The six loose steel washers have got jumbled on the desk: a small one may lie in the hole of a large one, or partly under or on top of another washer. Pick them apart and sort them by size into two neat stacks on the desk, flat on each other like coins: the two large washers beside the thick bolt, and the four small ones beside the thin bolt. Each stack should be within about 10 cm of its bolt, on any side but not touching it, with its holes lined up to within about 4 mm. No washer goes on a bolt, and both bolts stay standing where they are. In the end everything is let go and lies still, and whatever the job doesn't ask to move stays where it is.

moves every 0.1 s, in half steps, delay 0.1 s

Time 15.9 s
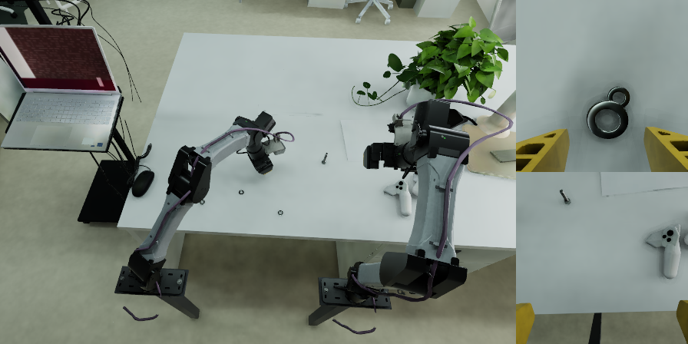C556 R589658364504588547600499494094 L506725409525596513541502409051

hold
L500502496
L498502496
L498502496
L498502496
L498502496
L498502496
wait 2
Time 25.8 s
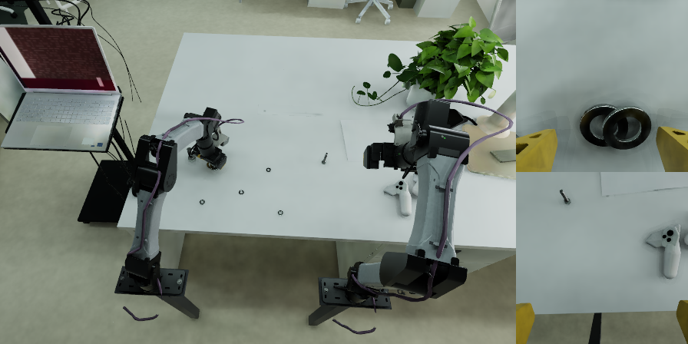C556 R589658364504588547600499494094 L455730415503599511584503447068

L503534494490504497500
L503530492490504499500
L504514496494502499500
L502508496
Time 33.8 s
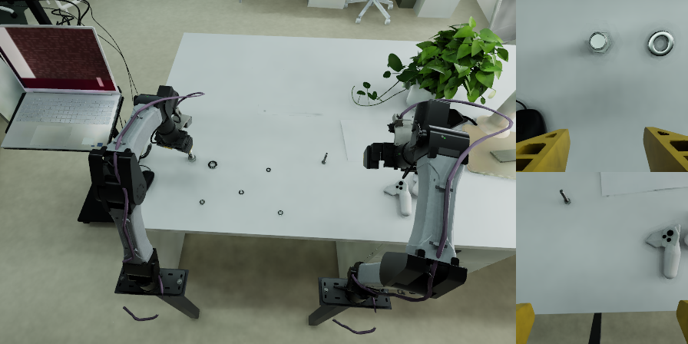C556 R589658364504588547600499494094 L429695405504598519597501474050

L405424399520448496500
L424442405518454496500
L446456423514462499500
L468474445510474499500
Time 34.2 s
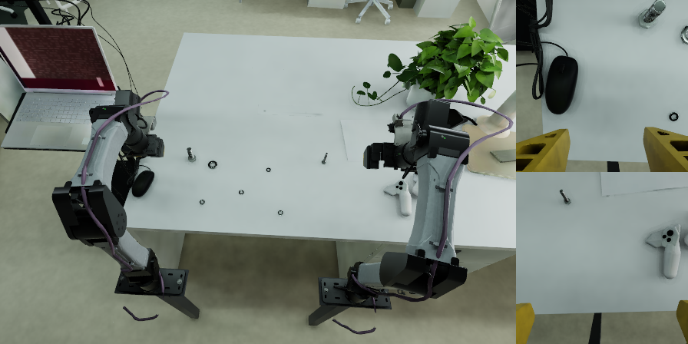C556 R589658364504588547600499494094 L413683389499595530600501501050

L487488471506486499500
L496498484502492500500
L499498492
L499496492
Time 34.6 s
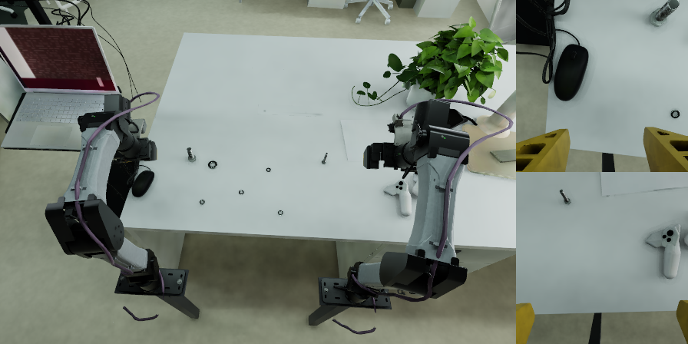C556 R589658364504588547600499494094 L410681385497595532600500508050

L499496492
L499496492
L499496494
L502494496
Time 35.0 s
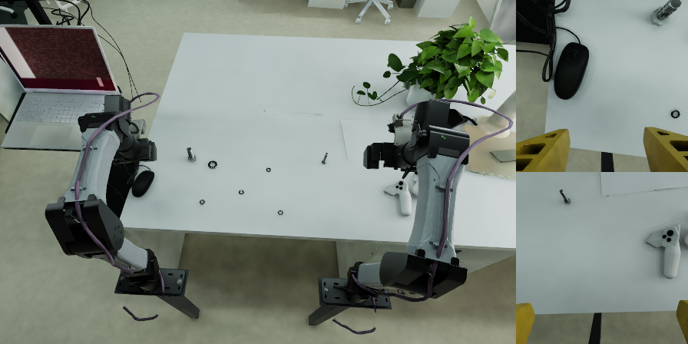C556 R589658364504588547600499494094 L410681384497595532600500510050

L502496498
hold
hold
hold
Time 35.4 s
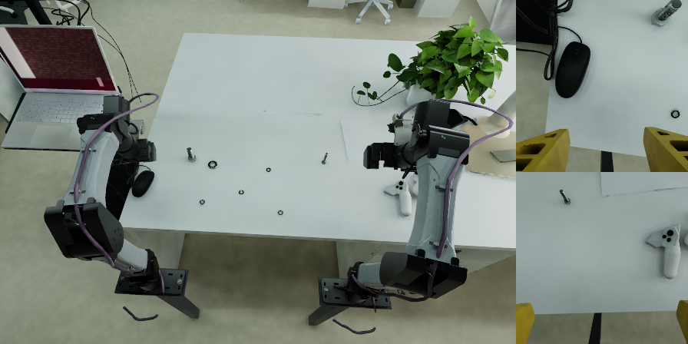C556 R589658364504588547600499494094 L410681384496595532599500511050

hold
R497502506
R485506528500492500500
R466514558500484500500
R439524595500474500500
R410534624500468500500
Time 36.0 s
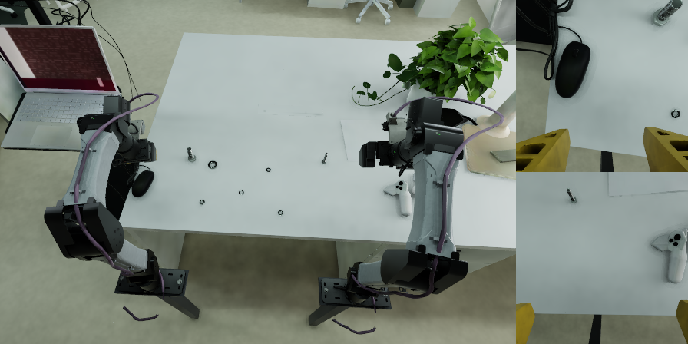C556 R585660368500589545600500500094 L410681384496595532599500511050

R376542641502464500500
R340556645504460500500
R301570639506456501500
R267588620506454501500
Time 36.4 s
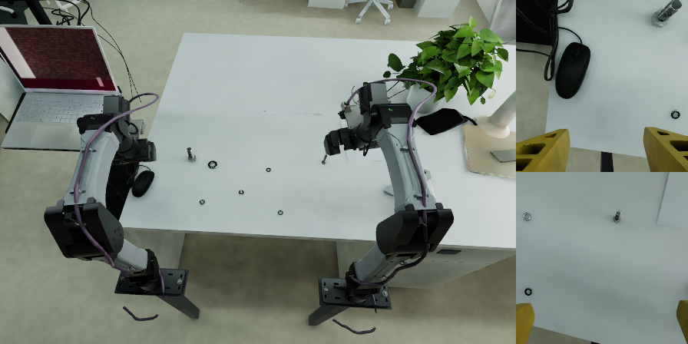C556 R562669389489591540597500525094 L410681384496594533599500511050

R236602593508452501500
R319568561508470503500
R307576536508470503500
R286584512511468505500
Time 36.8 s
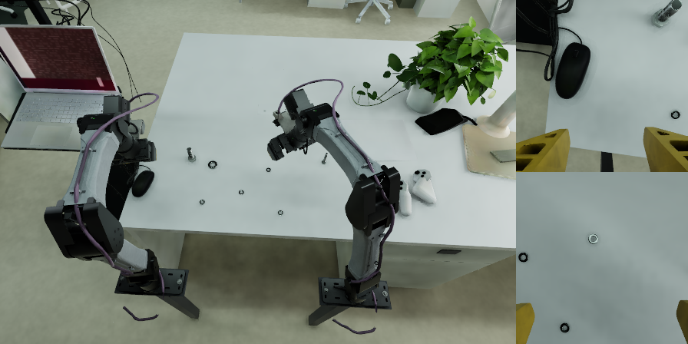C556 R522687399478592533585501553094 L410680384496594533599500511050

R235614483511460505500
R296600471504468504500
R312604449502472502500
R332592445504476504500
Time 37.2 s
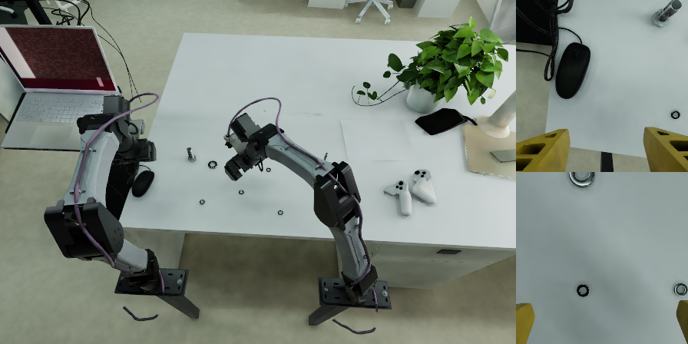C556 R485705392471592527570501572094 L410680384496594533599500511050

R318600430507474505500
R325610405504472504500
R364596407502476502500
R419560450502488504500
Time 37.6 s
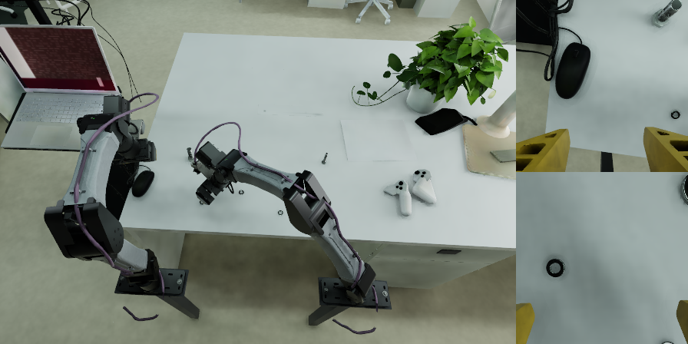C556 R459721377467592522556500583094 L410680384496594533599500511050

R462520498505500506500
R487500525505508508500
R494498525505508506500
R498504518502506502500
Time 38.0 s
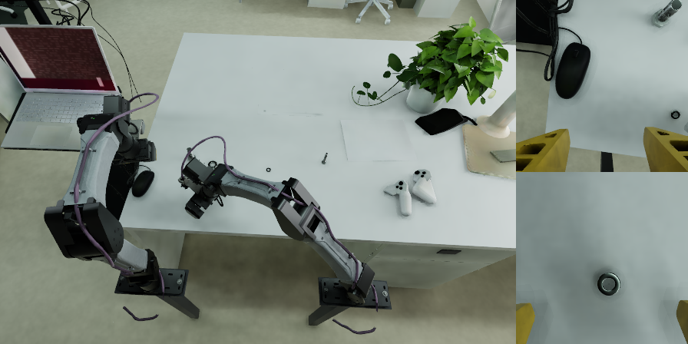C556 R451726371464591521552501585094 L410680384496594533599500511050

R499506512
R499508512
R501510510
R503512508
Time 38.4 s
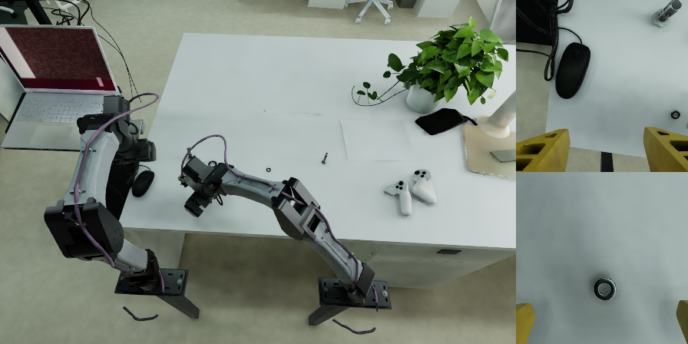C556 R451725373464590522553501585094 L410680384496594533599500511050

R502510504
R500504500
hold
R498496500
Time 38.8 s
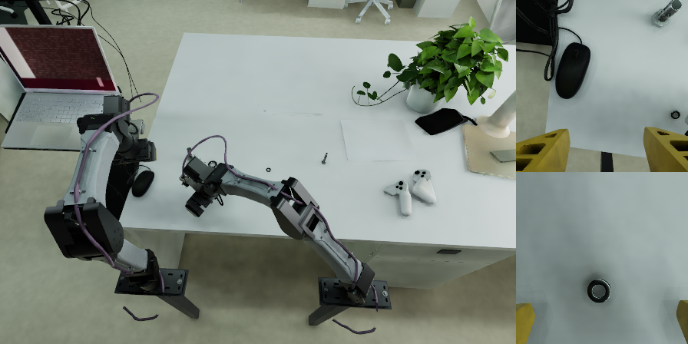C556 R452727373465591522554500584094 L410680384496594533599500511050

R498496500
hold
hold
hold
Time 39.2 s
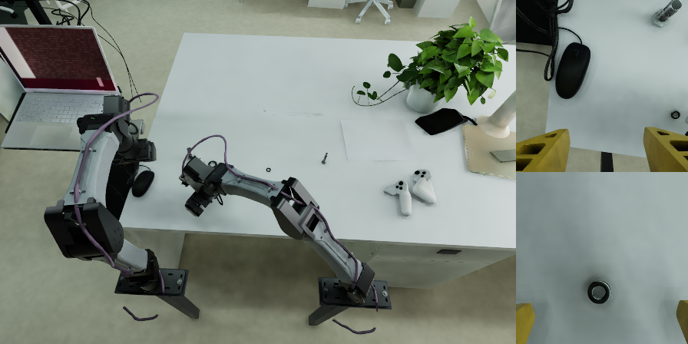C556 R451726374465591523554500584094 L410680384496594533599500511050

hold
R488510497502500504460
R478516498503500506460
R478518496503500506460
R489530495500500500478
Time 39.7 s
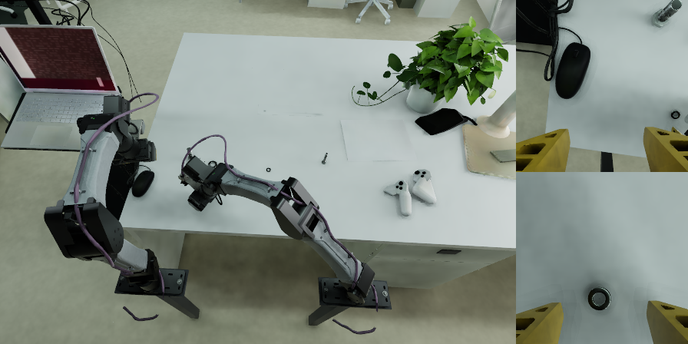C556 R450726374463590524555500584051 L410680384496594533599500511050

R495530492498500498488
R499528492498500496500
R501528490
R501528490498498496500
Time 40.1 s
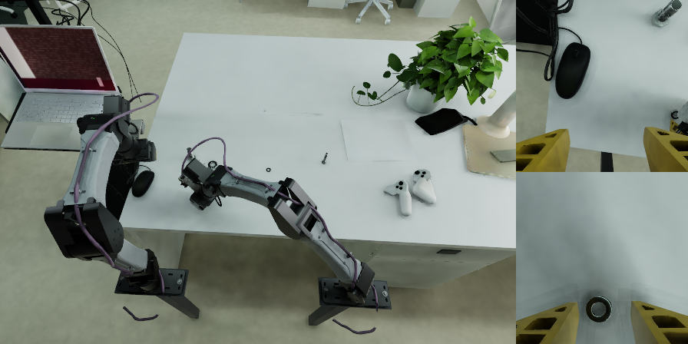C556 R449730375463590524555500584034 L410681384496594533599500511050

R501528490497498494500
R503532488497498494500
R503528488497498494500
R503516490
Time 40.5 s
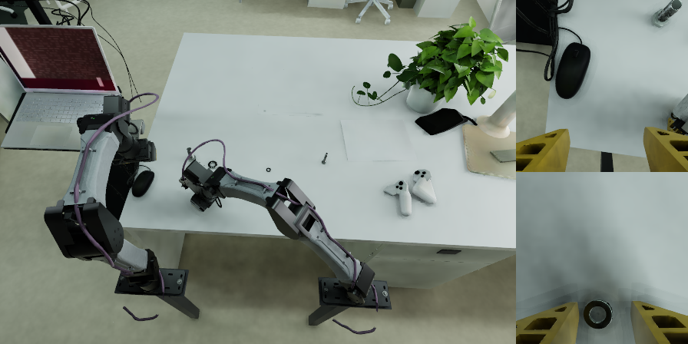C556 R450732375464590523555500584034 L410681384496594533599500511050

R501512490
R501512490
R501512490
R501512490
R501512490
R501512490
R503512492
R503512492
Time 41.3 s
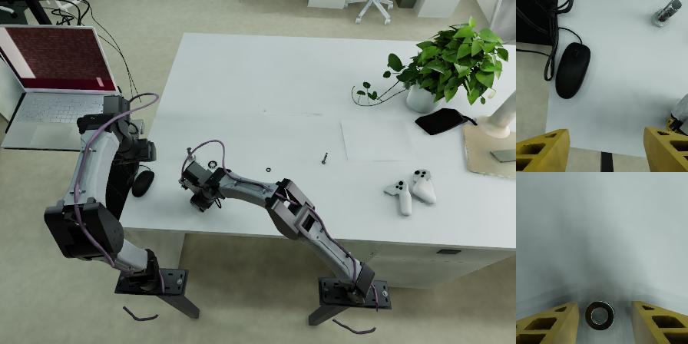C556 R449733374464590524555500584034 L410681384496594533599500511050

R505512493
R505512493
R505512493
R506512495
R506512495
R506512495
R506512495
R506510495
R506510495
R506510495498500496479
R506512495498500496479
R508510497498502496488
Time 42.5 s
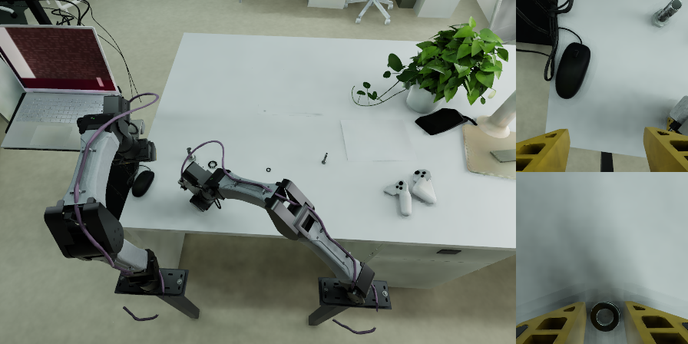C556 R449733374464590523554500584022 L410681384496594533599500511050

R510510501498502496495
R510510501498502496495
R510510499498502496495
R506492501500502500505
R504474504500502502500
R501448506505502508500
R495420509507502513500
R495420509507502511500
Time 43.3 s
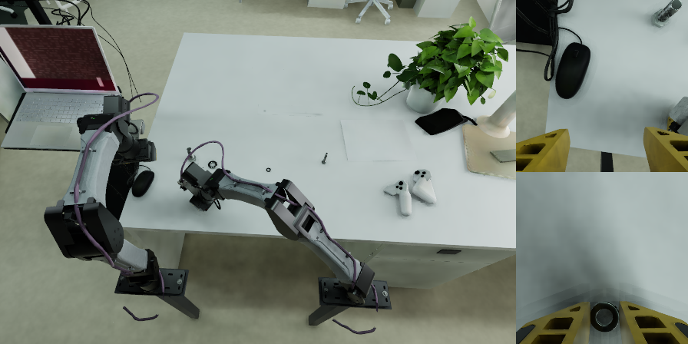C556 R448733373463590523554500584019 L410681384496594533599500511050

R495422509507502511500
R493422511507502511500
R493422511507502511500
R493422511507502511500
R493422511507502511500
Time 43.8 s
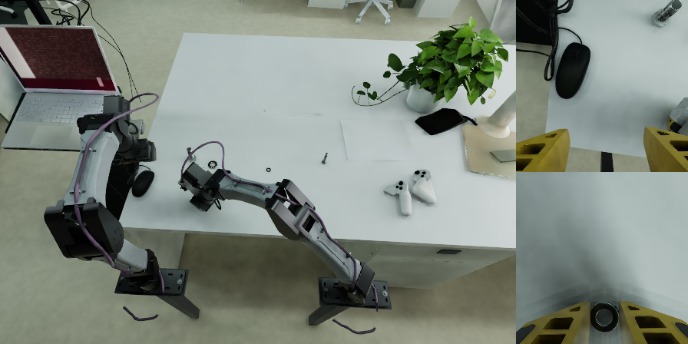C556 R449733373464590523554500584019 L410681384496594533599500511050

R489422513507502513500
R485428514508502515500
R485446514507502513500
R489472511505500508500
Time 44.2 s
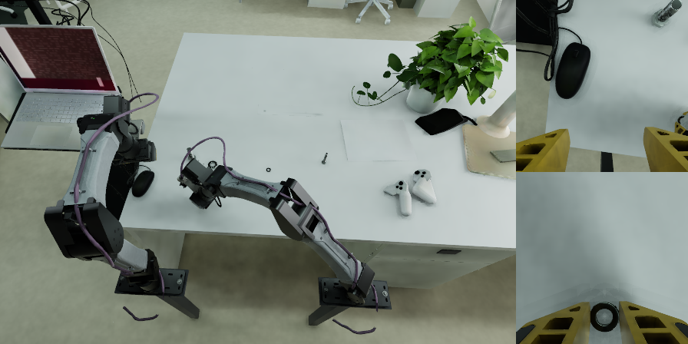C556 R449725373462589525554500584019 L410681384496594533599500511050

R491494507
R493504507
R492506505
R494508503
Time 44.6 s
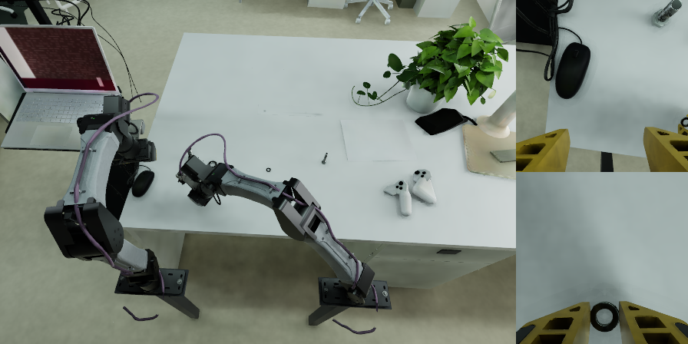C556 R448722374459588526554500584019 L410681384496594533599500511050

R496512500
R500516500
R502518500
R502518500
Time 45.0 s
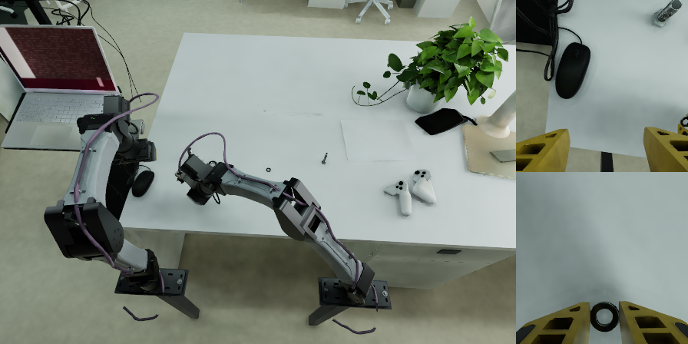C556 R447721374458587527554500584019 L410681384496594533599500511050

R502518498
R502516498
R502512498
R502506500
hold
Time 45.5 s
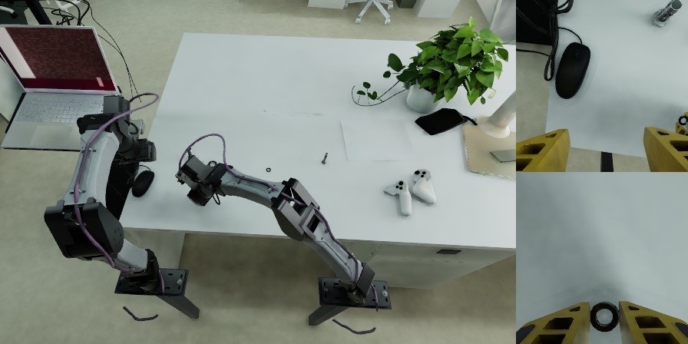C556 R447723374459587526554500584019 L410681384496594533599500511050

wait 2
R511500511500504500500
R545500544500512500500
R595500587500524498500
R658498633498538498500
R715478661500550500500
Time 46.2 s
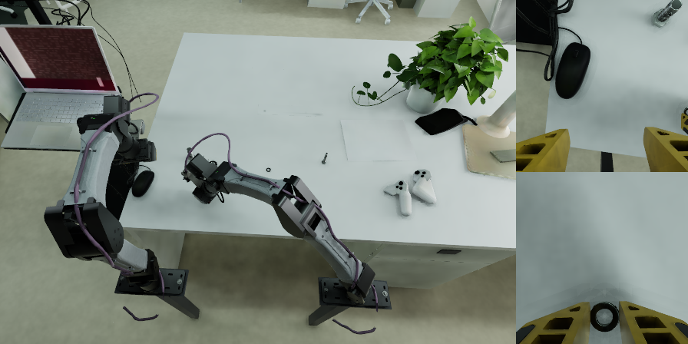C556 R451726378461588527557500582019 L410681384496594533599500511050

R655448619507538505500
R666432610511538509500
R687438596511540509500
R743458580507550505500
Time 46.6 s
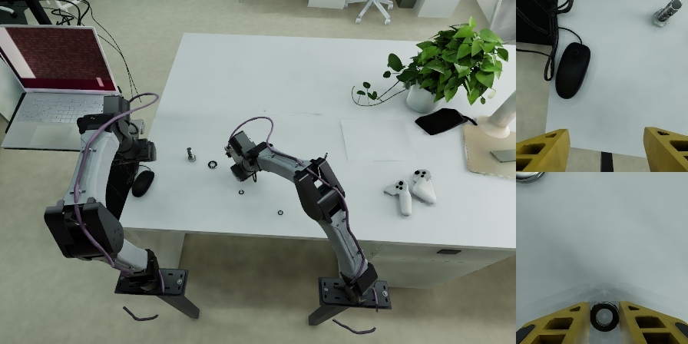C556 R485729402474590534578499563019 L410681384496594533599500511050

R689464561506540503500
R694466547508540503500
R675466524508536503500
R681472500506536503500
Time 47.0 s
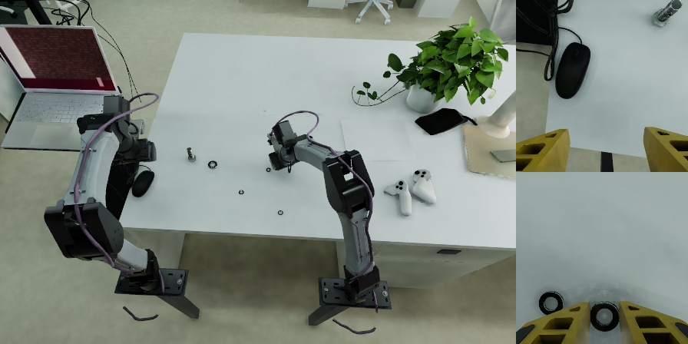C556 R523728413484591539592499539019 L410681384496594533599500511050

R669468501508534503500
R617466500508524503500
R548466499510510503500
R502468496508498503500
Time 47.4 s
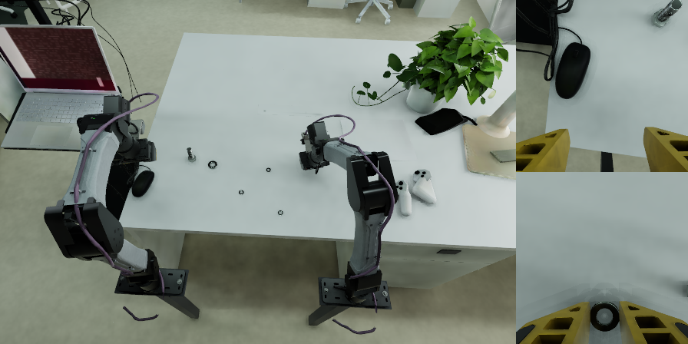C556 R550728413492591541598499519019 L410681384496594533599500511050

R491470493506496501500
R493470493506496501500
R493470495506498501500
R495470494506498501500
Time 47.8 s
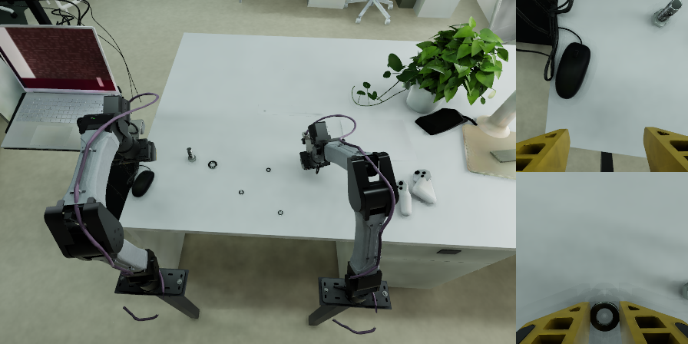C556 R550728413492591542598499519019 L410681384496594533599500511050

R496474496506498501500
R498484496
R500498496
R500506496
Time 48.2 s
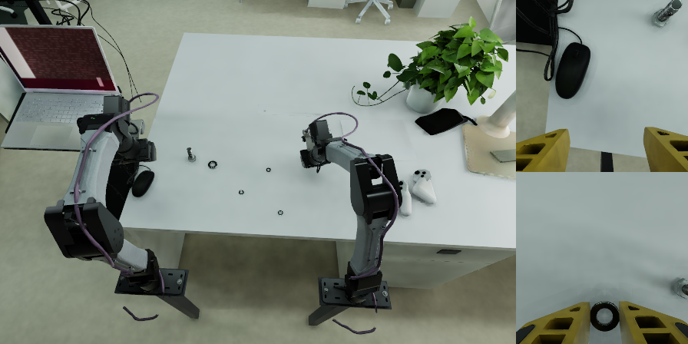C556 R550724413491589545598499520019 L410681384496594533599500511050

R500506498
R500504500
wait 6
R497530494494500499500
R495552490490500499500
R493558489490500499500
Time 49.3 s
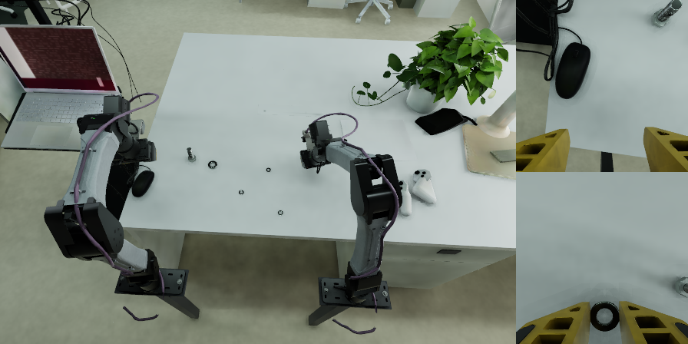C556 R550724413491589545598499521019 L410681384496594533599500511050

R497562488490500499500
R499552490492502499500
R500538496
R500532498
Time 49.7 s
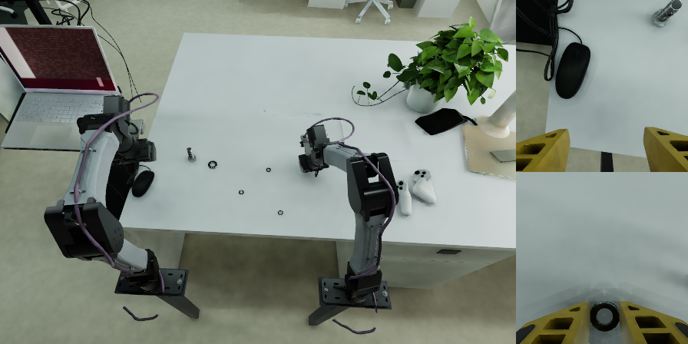C556 R549730411491590542598500521019 L410681384496594533599500511050

R500528496
R499528494
R499526494494502499500
R501526494494502499500
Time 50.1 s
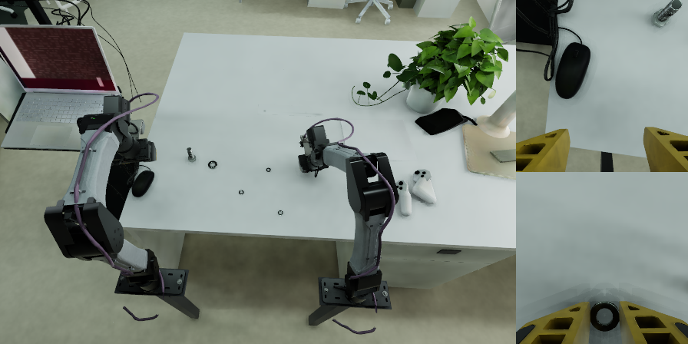C556 R549731412491590543598500521019 L410681384496594533599500511050

R501526494494502499514
R501524494494502499506
R501520494494502499500
R502512496
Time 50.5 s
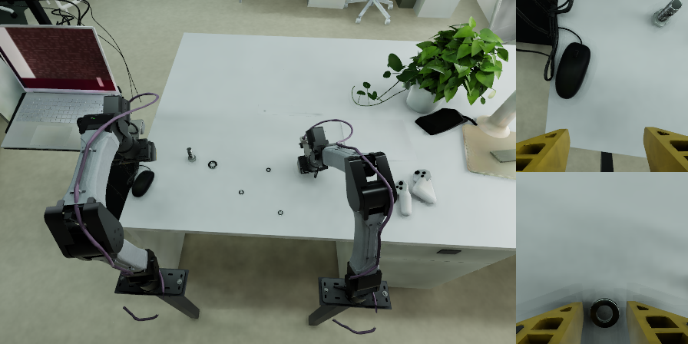C556 R549733411491591542598500521027 L410681384496594533599500511050

R502508498
R502508498
R502508496
R502494496
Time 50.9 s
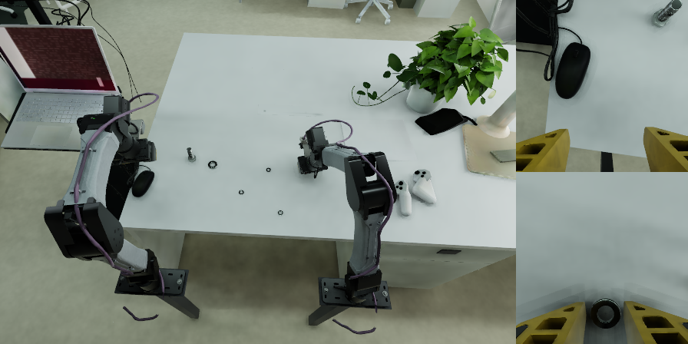C556 R549733411491591541598500521025 L410681384496594533599500511050

R500478496
R500464496498500500509
R500448498498500500509
R500448504502500500505
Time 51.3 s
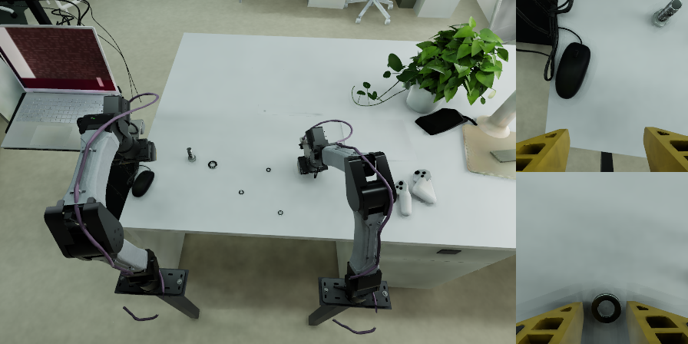C556 R549733410492592539598500521030 L410681384496594533599500511050

R499450508
R499454508508500501500
R499456508508500501500
R499456512508500501500
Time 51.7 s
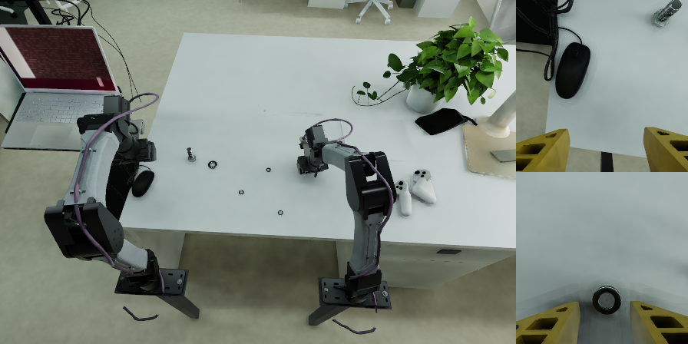C556 R549732409492593537598500521033 L410681384496594533599500511050

R499454512510500503500
R499456514510500503500
R499460512510500503500
R499474510506500501500
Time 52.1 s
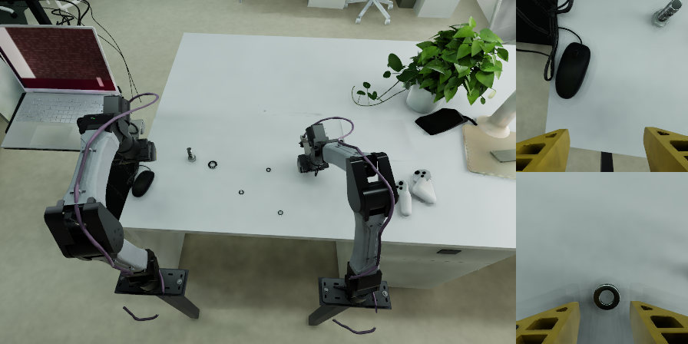C556 R549729410492592538598500521033 L410681384496594533599500511050

R500492504
hold
R502508496
R502508498
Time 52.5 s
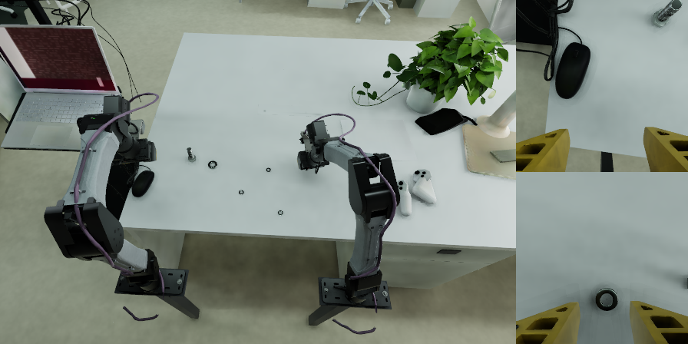C556 R548726411491591541598500521033 L410681384496594533599500511050

R500508496
R500506498
R500506498
R502506498
R502506498
R500506498
R500506498
R500488502
R500470504
R496452498
R493438493
R480450464496492496500
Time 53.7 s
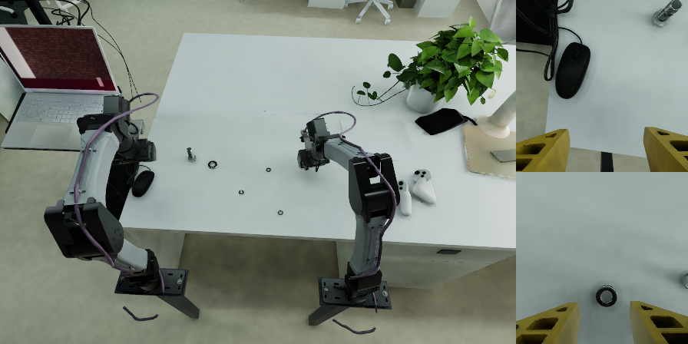C556 R548723411491592539598500521033 L410681384496594533599500511050

R464458441489482495500
R453470430487476493500
R454482420483472492500
R457492414479472490500
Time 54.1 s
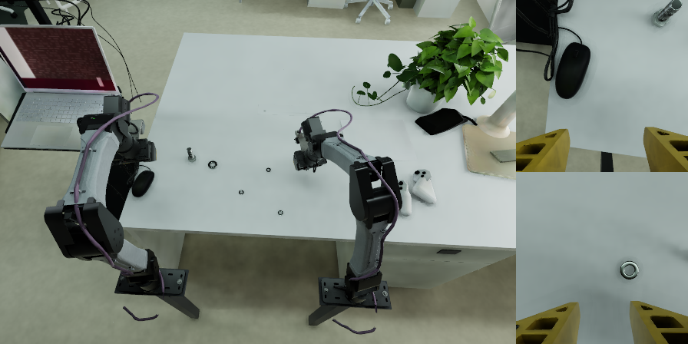C556 R542718404490593534596500528033 L410681384496594533599500511050

R463498409479472488500
R462498407477472488500
R462498403477470488500
R465496409479472488500
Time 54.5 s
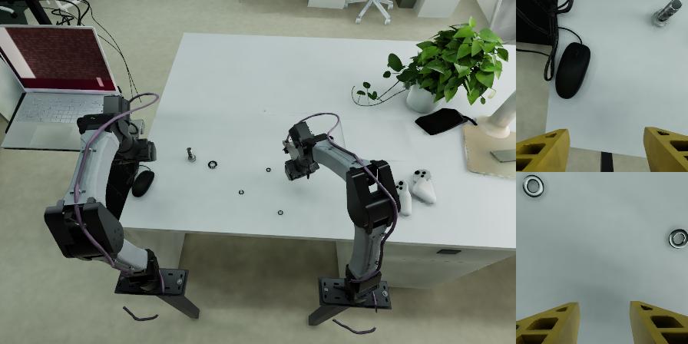C556 R535718392491597523591499542033 L410681384496594533599500511050

R464500407477472488500
R466504407477470488500
R469506409477472488500
R473512416483480492500
